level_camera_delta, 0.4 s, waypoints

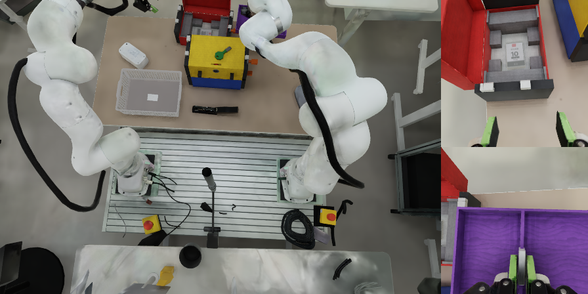R 150 950 785, 5 89 45, 99 0 -12, 8. L -283 962 860, 66 74 -8, -13 0 -99, 61. Camera 1164, 0 98 22, 100 0 0

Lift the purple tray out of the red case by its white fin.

R520487496500500500493 L500500500500500500499
